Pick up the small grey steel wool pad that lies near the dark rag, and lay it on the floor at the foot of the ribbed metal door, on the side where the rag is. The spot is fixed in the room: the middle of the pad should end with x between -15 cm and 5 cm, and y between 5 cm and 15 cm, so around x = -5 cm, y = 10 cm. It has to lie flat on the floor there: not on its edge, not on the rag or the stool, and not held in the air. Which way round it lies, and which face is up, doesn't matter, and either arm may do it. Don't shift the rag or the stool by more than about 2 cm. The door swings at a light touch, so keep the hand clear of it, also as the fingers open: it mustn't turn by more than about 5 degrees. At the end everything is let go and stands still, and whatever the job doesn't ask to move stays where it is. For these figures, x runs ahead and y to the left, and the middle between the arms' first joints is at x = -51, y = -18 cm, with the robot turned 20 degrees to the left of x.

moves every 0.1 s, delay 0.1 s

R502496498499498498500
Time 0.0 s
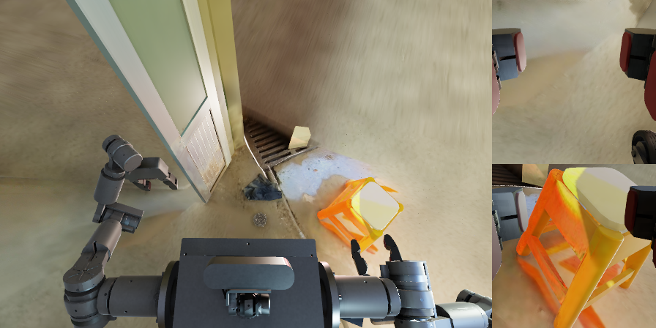C567 R627778280500537593595472511106e670723228 L400791346503600504600497499106e376728299

R505491494498497497500 L497501499
R507486493497494496500 L497501499
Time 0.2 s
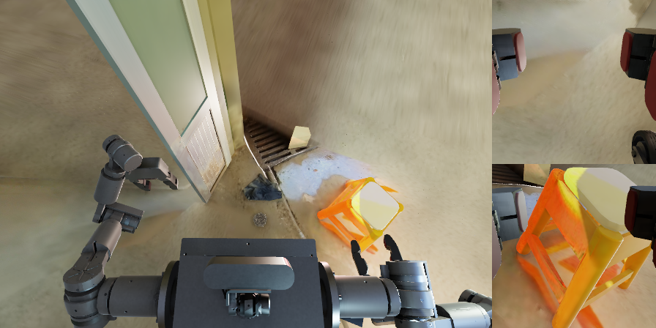C567 R628777279499538593595470513106e671720228 L400791346503600504600497499106e376728299

R506484493496492495500e523439494 L498500500
R505484494495490495500e520424494
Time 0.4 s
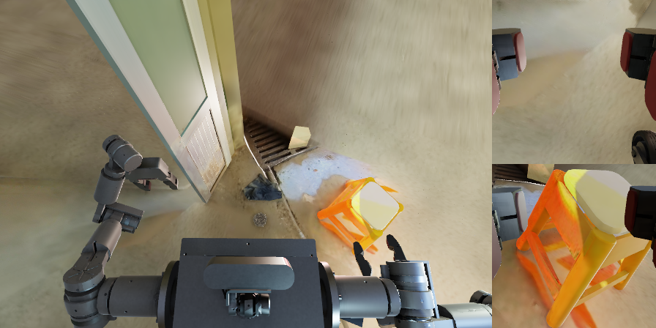C567 R629774278495540592593467519106e675711227 L400791346503600504600497499106e376728299

R503484496495489495500
R501486496495488496500e503412498
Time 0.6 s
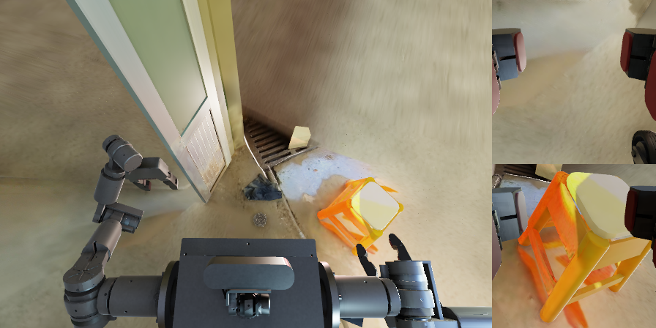C567 R630771277490544589590465527106e679693226 L400791346503600504600497499106e376728299

R498487499494488497500
R494489502493487498500
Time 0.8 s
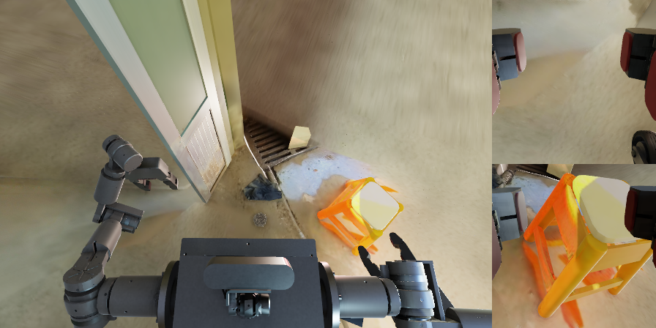C567 R630768277483547587586464536106e679675226 L400791346503600504600497499106e376728299

R490491504493485499500
R486494506492485499500
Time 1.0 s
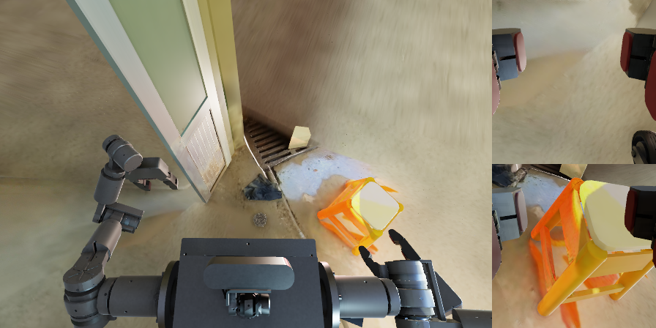C567 R628766278475551582582465546106e675659228 L400791346503600504600497499106e376728299

R483496507492485499500
R479500509491485500500e476463537
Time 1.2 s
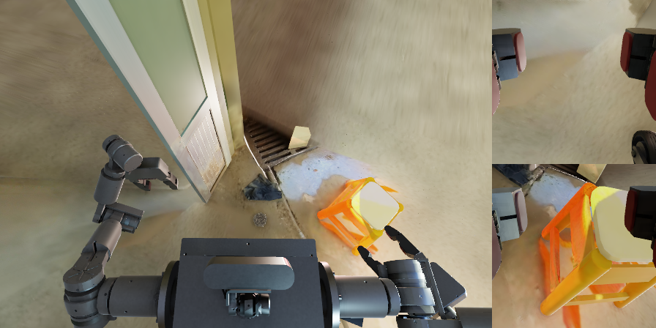C567 R626765280467556576576467557106e670647234 L400791346503600504600497499106e376728299

R477502512491485500500e475469540
R474506510491486500500
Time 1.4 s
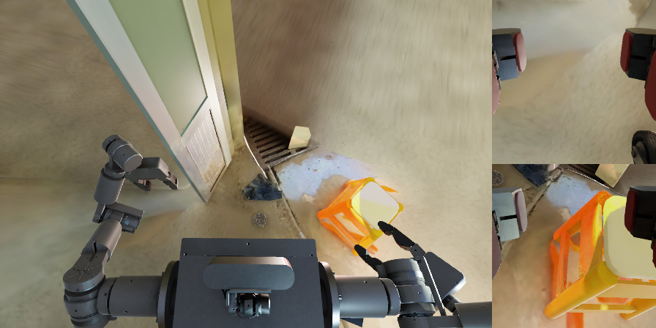C567 R621765283459560569569471567106e665639241 L400791346503600504600497499106e376728299

R472508511491487500500
R469510512491487500500
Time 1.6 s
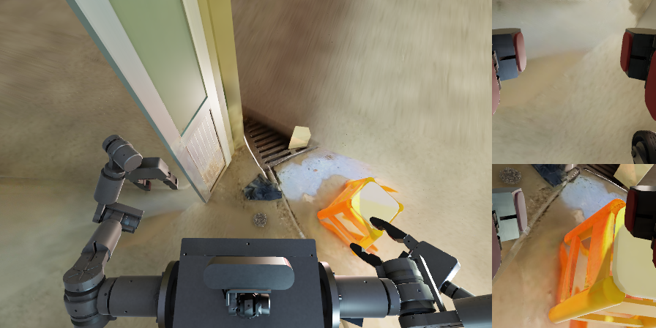C567 R616766286453564560561475575106e660634248 L400791346503600504600497499106e376728299

R468512512491488499500
R466515512492489499500
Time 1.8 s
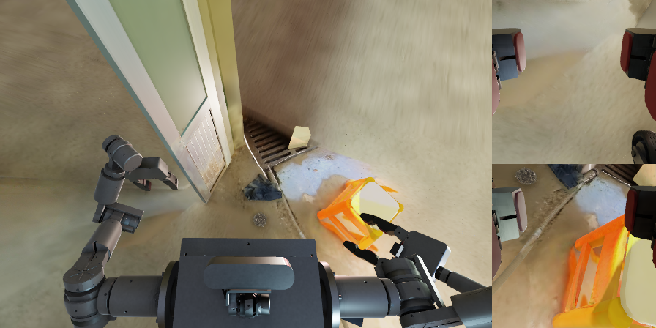C567 R609768290448568552554480582106e654630255 L400791346503600504600497499106e376728299

R465516512492490499500e476498539
R464518511492490499500e475501541
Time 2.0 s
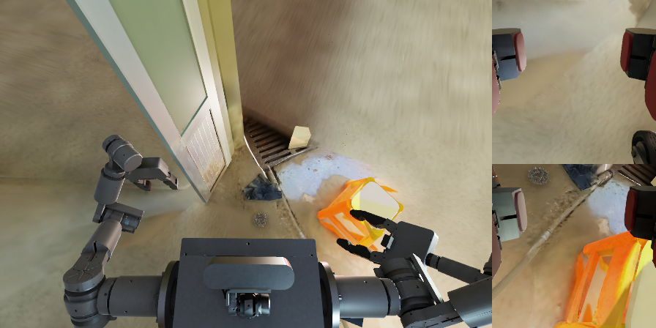C567 R602771293444571544547483587106e649629262 L400791346503600504600497499106e376728299

R463520511493490499500
R461522510493491499500
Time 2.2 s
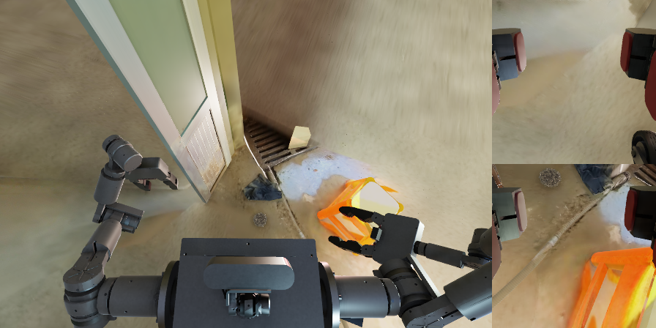C567 R594775297442573536540488591106e644629271 L400791346503600504600497499106e376728299

R461524510493492499500
R458525510494492499500
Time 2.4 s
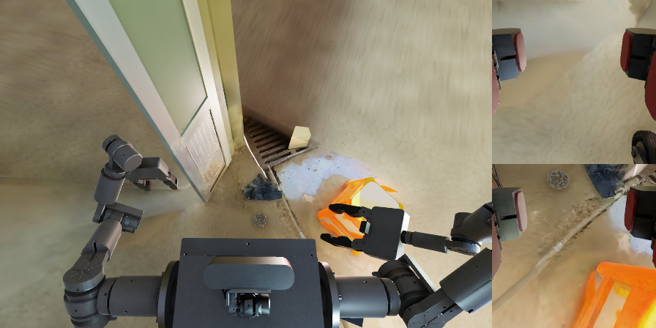C567 R586779300441575529535491593106e639630278 L400791346503600504600497499106e376728299

R458528509495492499500
R457529507495493499500
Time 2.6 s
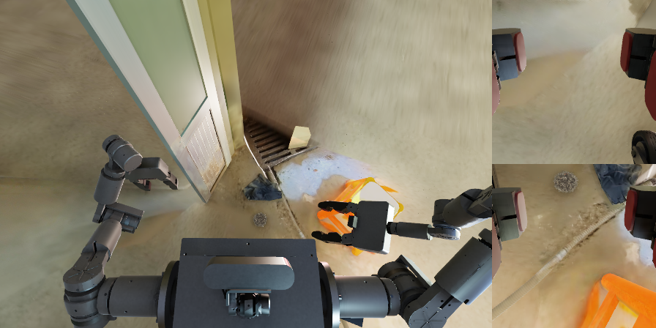C567 R577785304440576523529494596106e633633286 L400791346503600504600497499106e376728299

R457531506495493499500e462524537
R455532506496493500500e461528535
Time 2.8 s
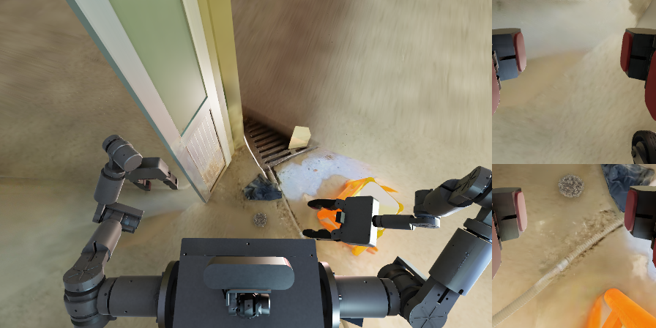C567 R568791307439577518524496597106e627637293 L400791346503600504600497499106e376728299

R456533505496495500500
R459531503496496500500
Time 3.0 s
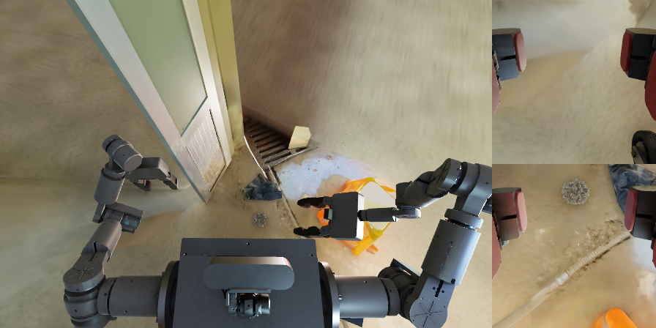C567 R559797309439578514520498598106e619643300 L400791346503600504600497499106e376728299

R463528501497495500500
R472521498498497501500
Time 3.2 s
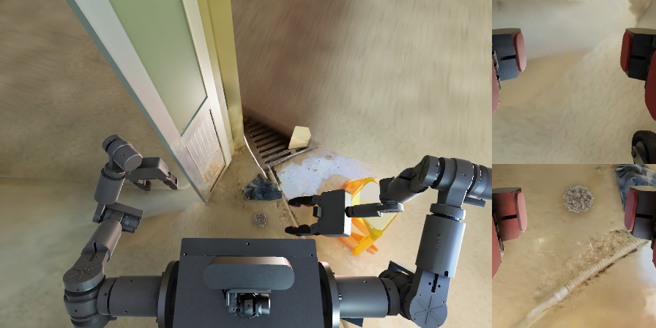C567 R551803311438578510517500599106e613648305 L400791346503600504600497499106e376728299

R480517496498498501500
R491509496
